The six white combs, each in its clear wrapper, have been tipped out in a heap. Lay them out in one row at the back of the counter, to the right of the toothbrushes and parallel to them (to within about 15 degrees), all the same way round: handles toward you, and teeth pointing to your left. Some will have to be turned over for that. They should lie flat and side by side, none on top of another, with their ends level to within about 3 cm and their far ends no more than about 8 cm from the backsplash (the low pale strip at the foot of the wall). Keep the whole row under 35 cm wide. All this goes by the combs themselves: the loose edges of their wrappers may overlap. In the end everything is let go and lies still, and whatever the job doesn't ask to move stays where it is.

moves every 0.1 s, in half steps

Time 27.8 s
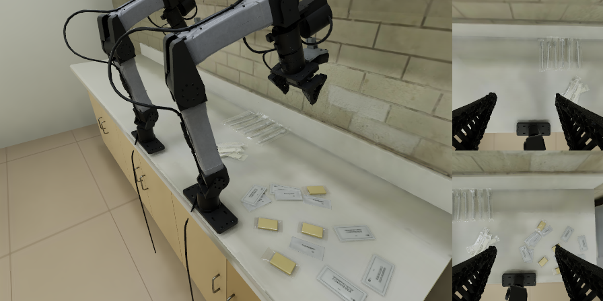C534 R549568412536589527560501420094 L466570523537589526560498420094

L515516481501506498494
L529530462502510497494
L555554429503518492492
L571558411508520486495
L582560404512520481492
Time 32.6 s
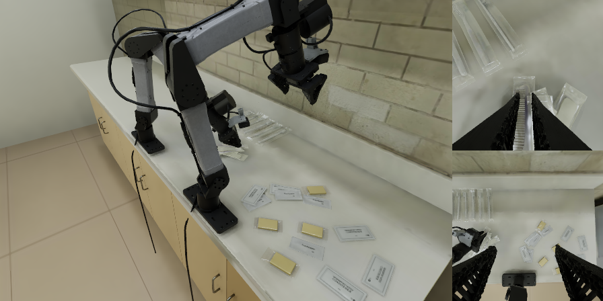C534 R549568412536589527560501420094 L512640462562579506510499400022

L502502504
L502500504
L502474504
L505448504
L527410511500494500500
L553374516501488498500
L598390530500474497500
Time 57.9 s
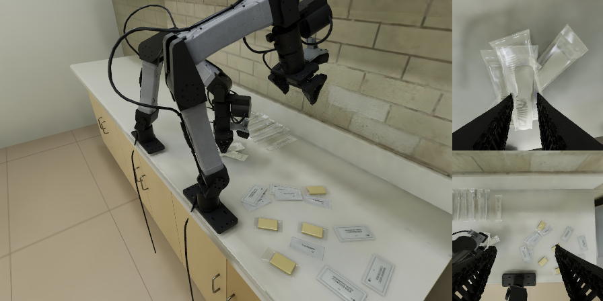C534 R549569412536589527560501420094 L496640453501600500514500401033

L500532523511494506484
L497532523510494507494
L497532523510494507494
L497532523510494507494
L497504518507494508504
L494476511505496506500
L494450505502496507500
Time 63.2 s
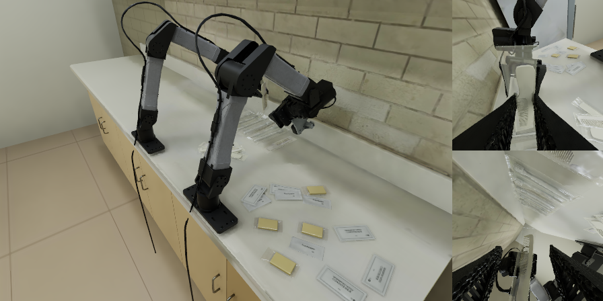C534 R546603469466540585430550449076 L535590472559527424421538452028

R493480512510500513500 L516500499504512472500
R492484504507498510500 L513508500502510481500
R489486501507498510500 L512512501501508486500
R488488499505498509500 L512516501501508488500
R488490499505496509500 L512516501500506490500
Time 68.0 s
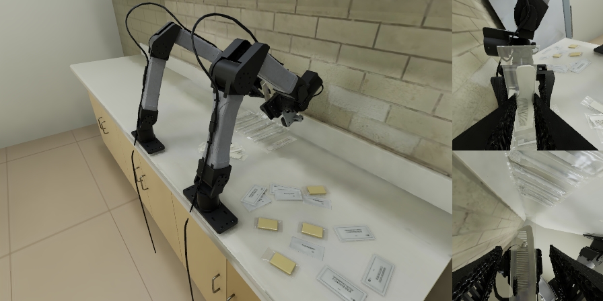C534 R539600479462536585428547448076 L537590472558523422423546456027

R496490499
R496490499
R497494500
hold
hold
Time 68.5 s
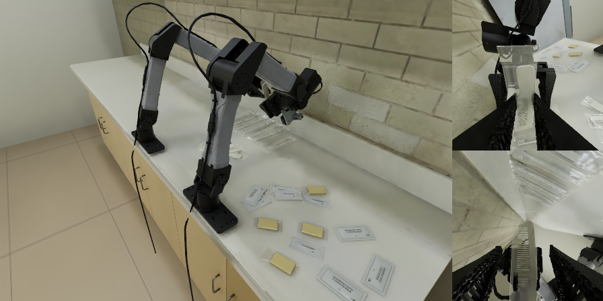C534 R538598478463536586429548449076 L537590472558523422423547456027

hold
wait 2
R500502500500500500460
R500502500500500500460
R500502500500500500464
R500500500500500500485
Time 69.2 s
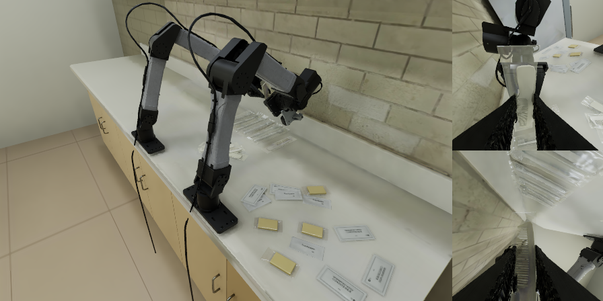C534 R538598478463536586429548449029 L537590472558522422423547457027

R500500500500500500492
R500500500500500500495
R500500500500500500495
R500500500500500500495
R500500500500500500505 L500500500500502500529
L498500499500502500529
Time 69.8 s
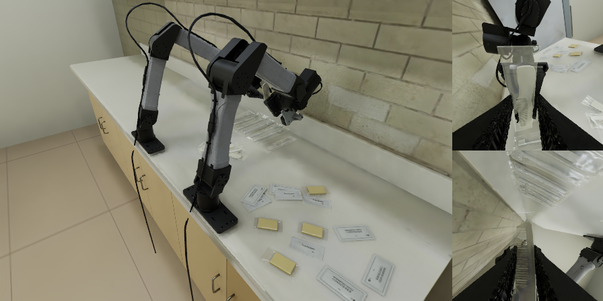C534 R538599478463536586429548449027 L537590472558522422423547457046

L500500500499500502518
hold
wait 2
R519506482499500494500 L483498519
R537512462500500490500 L464494540
R551526456495496461500 L436506537494492534500
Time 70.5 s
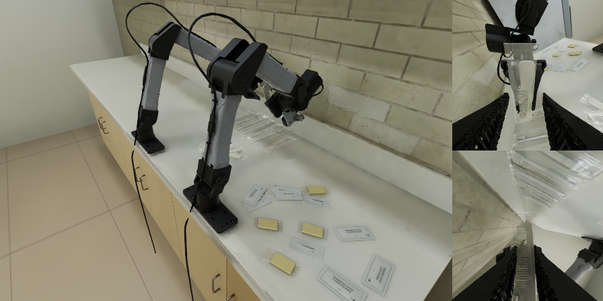C534 R540600476465538586430551449027 L535591475558523422423545456055

R564536453490496434500 L416512521489488560500
R565544462484488412500 L410516486488482581500
R565554464479486400500 L412512470492478592500
R569552463473480394500 L412518463500470598500
R576548460469478390500 L411532459501466607500
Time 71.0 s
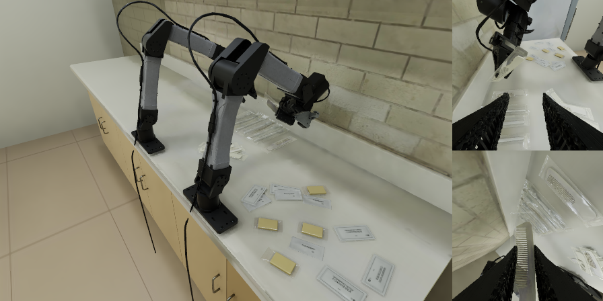C534 R551608470484558580465572440027 L521597474552543426417503444055

R577546456463474391500 L409542458504458609500
R575542455459470393500 L404550461510452611500
R577544453451466397500 L397558463516444611500
R577548453447464398500 L394558467523440608500
R575548455442460402500 L391560471533434601496
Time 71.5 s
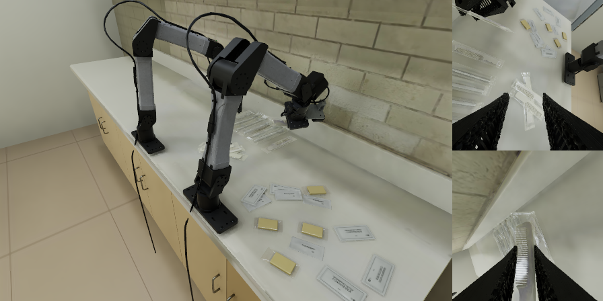C534 R562616463510576564514563423027 L508605465535570437441464428055

R577550456436458406500 L392558477541430595500
R581564457431458409500 L389560480551424587495
R583582458426458415500 L390558486560420579500
R567608466439468438500 L389566490570414564500
R551624473455478457500 L388572497579412551500
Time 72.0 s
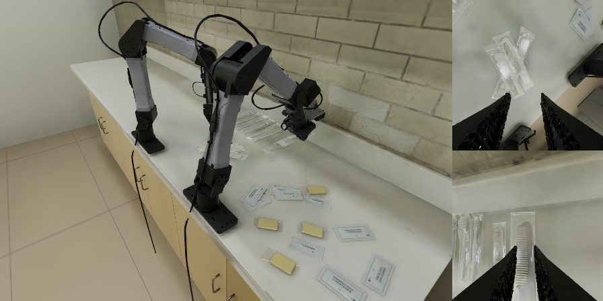C534 R572629456537584540557514419027 L487619453506595471495471404050

R536600480472488474500 L415576512568426533500
R530566493485492481500 L448574528556442516500
R529530502492496484500 L482554539539458502500
R526514505495496486500 L504540534529474495500
R517518501495498491500 L514520524520486493500
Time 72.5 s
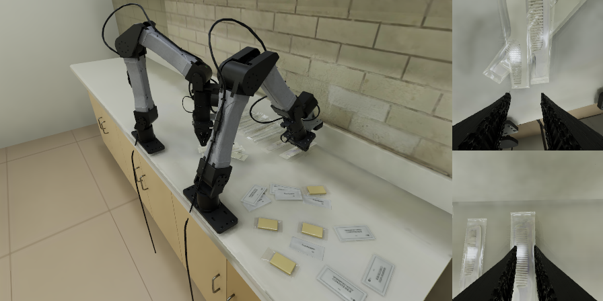C534 R574637455543583536560504420027 L476632452497600493524494403050

R512522497494498495500 L513512520518494493500
R509524495492498497500 L507504520515496497500
R506526495491498498500 L503502520515498497500
R506526495491498498500 L498502519514500498500
R506526495491498498500 L498502519514500498500
R506526495491498498500 L498502519514500498500
R506526495491500498500 L498502519514500498500
R506526495491500498500 L498502519516500499500
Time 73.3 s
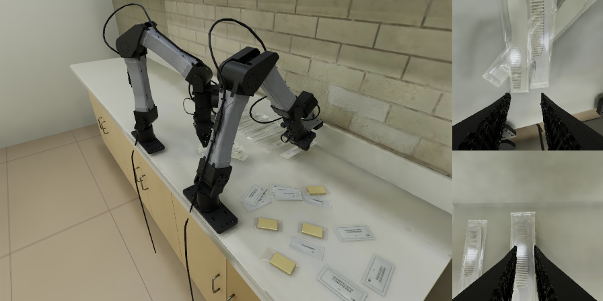C534 R575637455544582537561503421027 L478633452498600493526494404050

R506526495491500498500 L498500519516500499500
R508526493491500498500 L498500519514500498500
R508526493493500500500 L501500518514500498500
R506522495493498500500 L501500518514500498500
R505516496 L499500517514500498500
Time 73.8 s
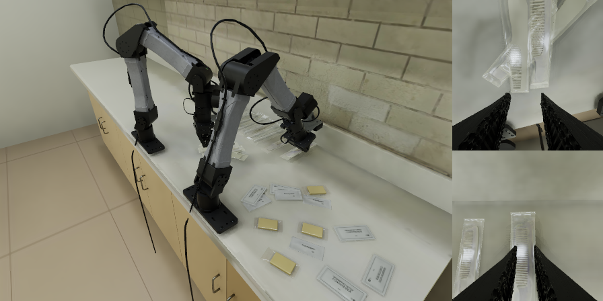C534 R575639455544583535561502420027 L478633452499600494526494404050

R505514496 L499500517514500498500
R505514496 L501500518514500498500
R505514496 L499500517514500498500
R505514496 L499500517514500498500
R505514496 L501500518514500498500
R505514496 L499500517514500498500
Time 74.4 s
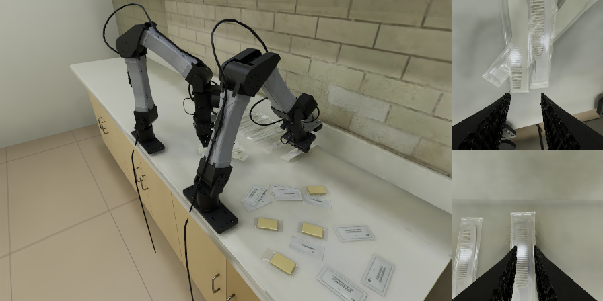C534 R575640455543583535561501421027 L478633452499600494526494404050

R507508498 L499500517514500498500
R506502499 L499500517514500498500
R506498499 L499500517514500498500
R506498499 L499500517514500498500
R504498501 L499500517513500500500
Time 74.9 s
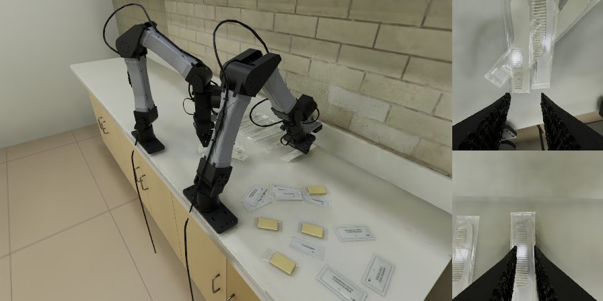C534 R575641454543583534562500421027 L478633453499600496526496404050

R504498501 L499500514510500500500
R506498499 L500500510506500499500
R504498501 L498500506
R504498501 L498500506
R504498501 L498500506
R510502503503500500500 L494512505
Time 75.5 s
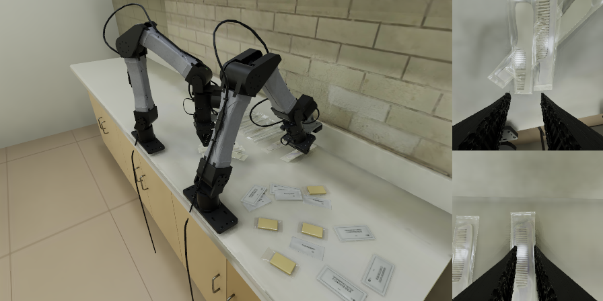C534 R575641454544583534561500421027 L478633454500600498526499403050

R515504507 L488524506504498501500
R515504507 L488538506
R511498509 L494542505
R510496507504500501516 L502540504
R508496506504500501516 L506534502
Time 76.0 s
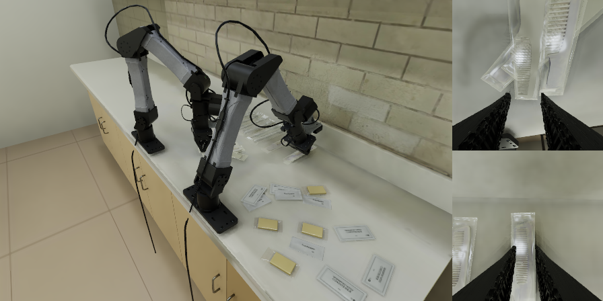C534 R576642455544583534562500421037 L475640455498600500527500404050

R508498506504500501511 L509528502
R506498505 L509528502
R506478505 L506520502503500500471
R505458504 L506512502503500500471
R502428504505500504500 L504508505503500500485
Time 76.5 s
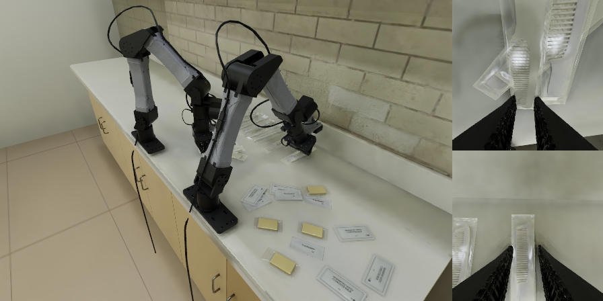C534 R576641455544583534562500421042 L476643455499600500527500404027

R499398504508502506500 L502508504503500500494
R492376504516506515500 L499508504503500502494
R482366504523510523500 L499508504503500502494
R464388500534518541500 L500478503503500502504
R444416497540522556500 L500450503
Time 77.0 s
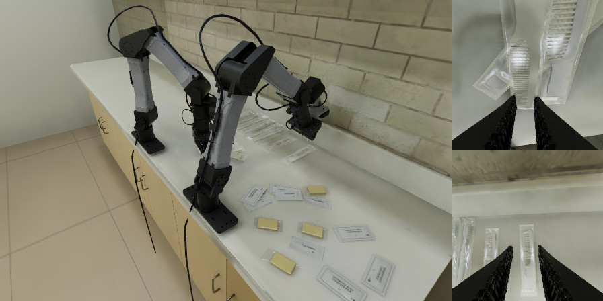C534 R577625457541583538559508419042 L476643455499600500527500404027

R430438496543524569500 L515402504494506495500
R426442501545526575500 L529358505485512491500
R425432508547528577500 L558364517464530472500
R427422512547530577500 L575394527447546461500
R425418513547530577509 L578434530444562452500
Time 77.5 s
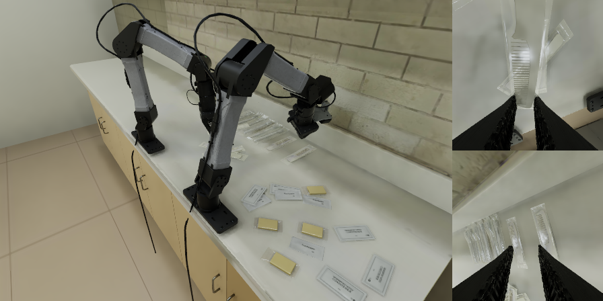C534 R567621456513584552530546417044 L486625460512598485519483403027

R425414513546528578509 L593444516443576436500
R426414511542528580510 L614438502450584414500
R426412511540528582506 L627436499457584401500
R427412509539528583508 L630432502469582390500
R425412508538526585505 L630428505476578383500
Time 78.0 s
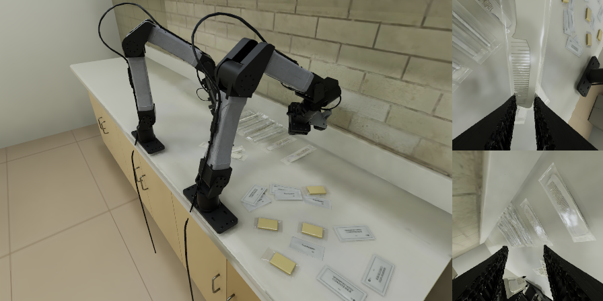C534 R558614457490574567490566426059 L502621466536581453471461412027

R427410507535526585508 L628422511487572376500
R425410505534524587506 L624420512495568372500
R421410507533522588508 L621416517505564370500
R417414506530520592505 L614414520510560369500
R415418512528518588507 L611412523519556368500
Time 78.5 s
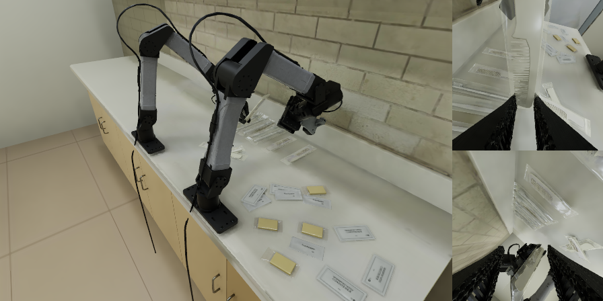C534 R551607459475557579455565439070 L519618469555553436431486429027

R417420516525516582500 L609406526523552366500
R425424525522510563500 L592408525524544380500
R433426534520506546500 L571414522523538394500
R451436528518502529500 L543424516517528422500
R468446516514500521500 L525436510512520446500
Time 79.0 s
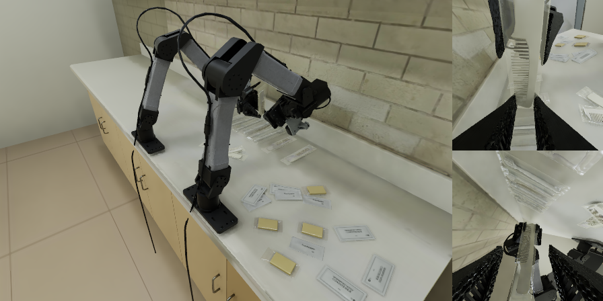C534 R540601463467541585431550448074 L535611473564526428424537446027

R482454504513500515500 L512448507508514463500
R481460498510498513500 L508458506505512474500
R480462497510496513500 L507462508503510477500
R478464496510496513500 L505464506501510478500
R478464496510496510500 L505466506502508481500
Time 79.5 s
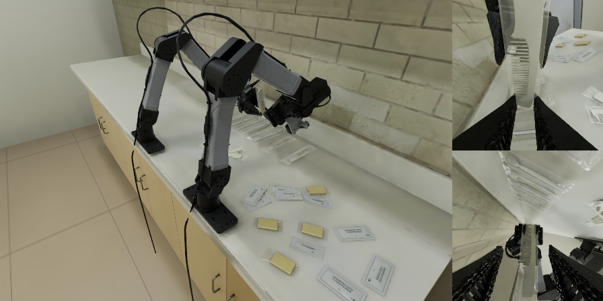C534 R540600464467540586429550450074 L536609473564523427426543449027

R478464496510496510500 L504468508501508483500
R478464496510496510500 L504470508499508484500
R478464496510496510500 L504470508499508484500
R476464494510496510500 L502472507501508486500
R476464494510496510500 L504472508501508486500
R476464494510496510500 L504472508501508486500
R476466494509496512500 L504472508501508486500
R476466494509496512500 L504472508501508486500
R476466494510496510500 L504472508501508486500
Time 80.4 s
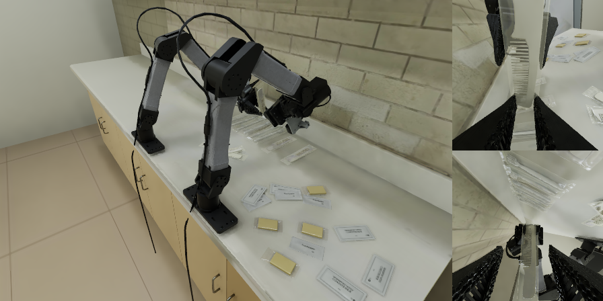C534 R541600464468540586429550450074 L536609473564523427426544449027

R476466494510496510500 L504472508500508487500
R476466494510496510500 L504472508500508487500
R476464494510494510500 L502478507499506489500
R476464494510494510500 L499484504499506492500
R476464494509494512500 L499486504499506492500
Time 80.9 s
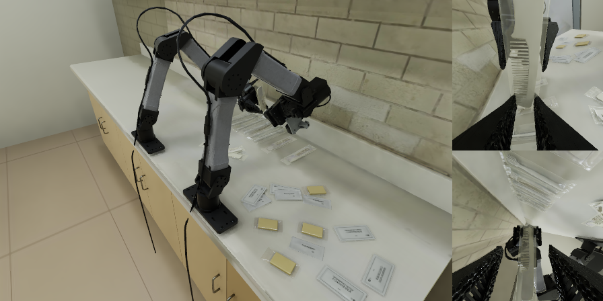C534 R541600464468540586429550450074 L537607473564522426427546450027

R476464494509496512500 L499486504499506492500
R476464494509496512500 L499488504499504492500
R476464494509496512500 L501488506499504492500
R476464494510494510500 L501488506500504493500
R476464494510494510500 L499488504499504494500
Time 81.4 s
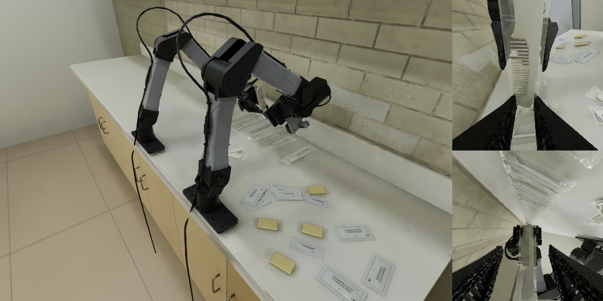C534 R540600464467539586429550450074 L537607473564521426427546450027

R478468493508496509500 L499490504499504494500
R479470494505496509500 L499490504499504494500
R480472493505496509500 L499490504499504494500
R480474493505496509500 L499490504499504494500
R482474494505496509500 L499490504499504494500
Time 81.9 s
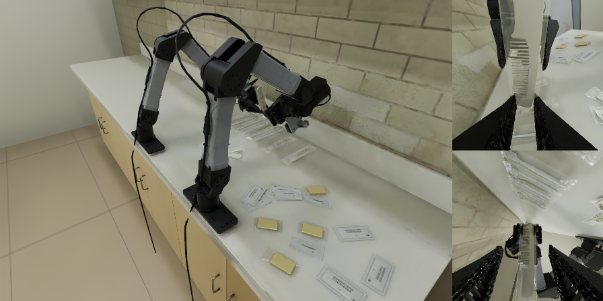C534 R540599464467539586429550450074 L537607473564521426427546450027

R482474494505496509500 L499490504499504494500
R482474494505496509500 L499490504499504494500
R482474494505496509500 L499490504499504494500
R482474494505496509500 L500490503499504494500
R482474494505496509500 L502494501
R485476496505498506500 L503496500
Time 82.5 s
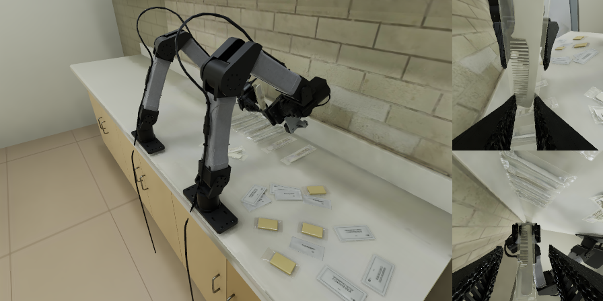C534 R539598464466538586428549450074 L536606474563520425427547451027

R488478496506498505500 L503496502
R490480497505498504500 L503496502
R490482497505498504500 L503496502
R491484495504498505500 L503496502
R491484495504498505500 L504498501
R476478512 L503496502
R462474526 L503498502
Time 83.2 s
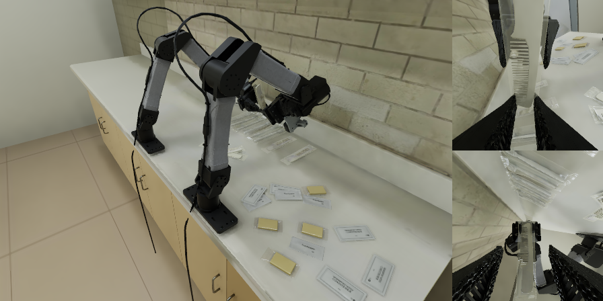C534 R539598464465537586428549450074 L536606474563519424427547451027

R453472535503500502500 L502496501
R458474538 L502496501
R476482532 L502496501
R489486527498506499500 L502496501
R499492517498506499500 L502496501
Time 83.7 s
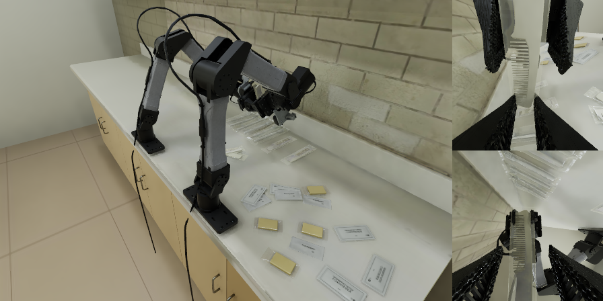C534 R530594470462535586429548449074 L536606474563519424427547451027

R504494508498506499500 L503496502
R506494502500506497500 L503496500
R506494502 L502498501
R504496501 L502500501
R502496501
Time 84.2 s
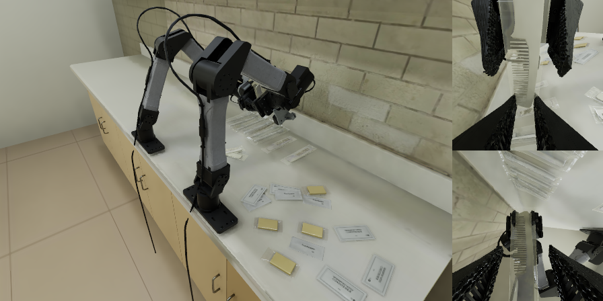C534 R530594471463536586428547449074 L537605474563519424427548451027

R502496501
R502496501
R500496500
R500496500
R500496500
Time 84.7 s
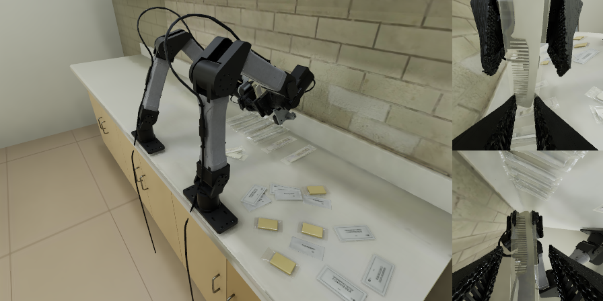C534 R530594471463536586428547450074 L537605474563519424427548451027

R500496500
R500496500
R500496500
hold
hold
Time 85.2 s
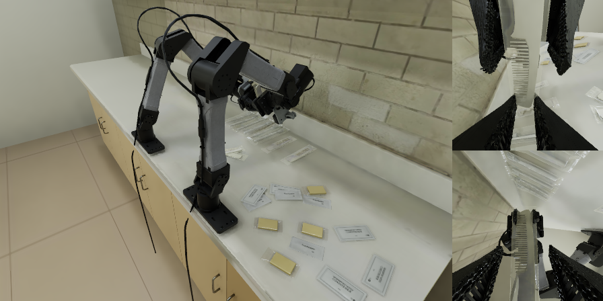C534 R530593471465536586428548451074 L537605474563519424427548451027

hold
hold
hold
hold
R500500500500500500460
R500500500500500500460
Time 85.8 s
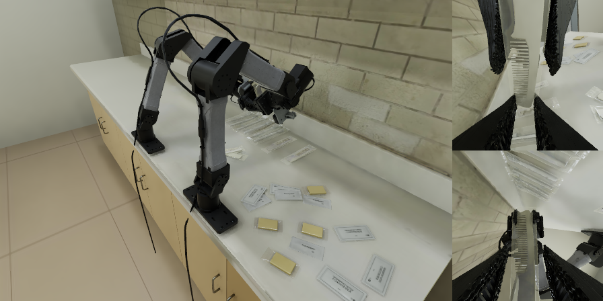C534 R530593472465536586428548451057 L537605474563519424427548451027

R500500500500500500465
R500500500500500500487
R500500500500500500493
R500500500500500500495
R498500499500500500495
R500500500500500500495
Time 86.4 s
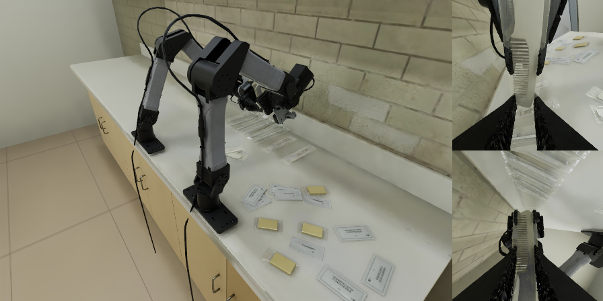C534 R530593472465536587428548451027 L537605474563519424427548452027

R500500500500500500505 L500500500500500500529
L500500500500500500529
L500500500500500500518
hold
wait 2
R519506479500500497500
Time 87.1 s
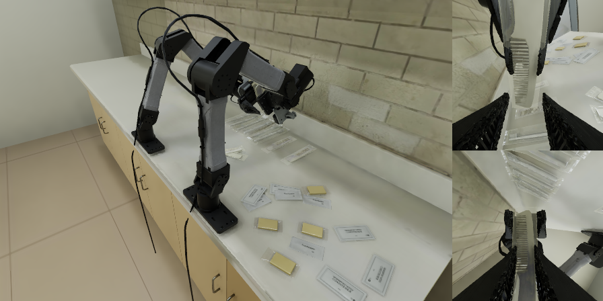C534 R530593472465536587428549451027 L537605474563519424427548452055

R536514460499500492500
R559530450496498459500 L483496519499498502500
R576542447493496431500 L465490542
R581552454485488408500 L431492563500480523500
R587562456479486396500 L403492570499466544500
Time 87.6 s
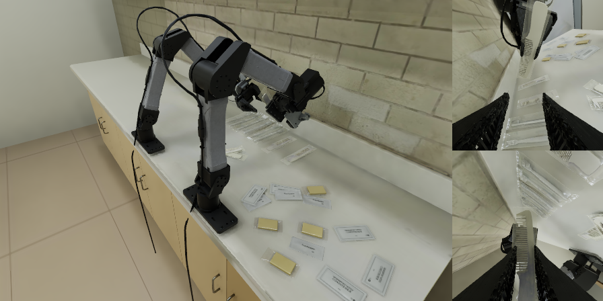C534 R541599463479548585446567449027 L533606483566521428428546447055

R592566452472482392500 L383492556497450563500
R598570452466478390500 L376506546496440578500
R600572449456474393500 L373532543493432591500
R603574448451472394500 L371552547489426600500
R607576446444468399500 L364560549488420604500
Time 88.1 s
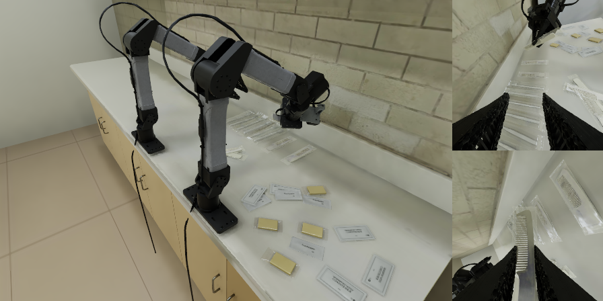C534 R555609455505569572501573431027 L514600495576547455440523423055

R610574446439464400500 L355562550488418604500
R614572444433462403500 L350556551491416604500
R617568444428460407500 L349546555496416600500
R614584444425458414500 L349530558501416597500
R610602446423458423500 L345524557506418593500
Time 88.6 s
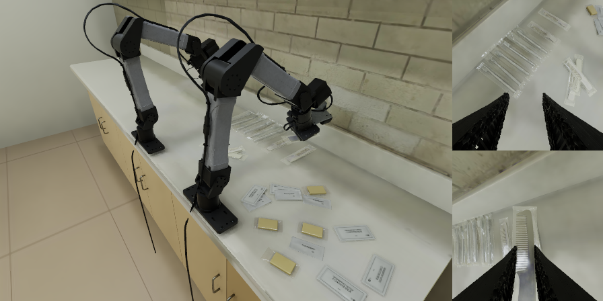C534 R569620447529581551545536418027 L495607506557580482473497404055

R586610458440468444500 L358518547508428582500
R558612467457480461500 L371514537509440570500
R539584479476488476500 L403508518507460550500
R533556490486494482500 L430506506506474535500
R530528498494496485500 L450504499504484524500
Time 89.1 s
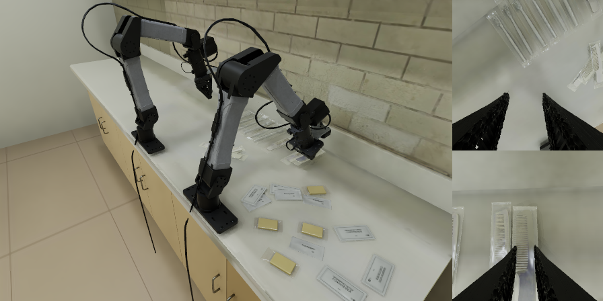C534 R577638442541584536560505420027 L480609513531595499505498400055

R525520497496498489500 L461500498504490518500
R516520495495498494500 L466498494502492514500
R512524491492500497500 L469498494503494512500
R510526490491500498500 L471498495503494512500
R509526489493500500500 L472496496503494512500
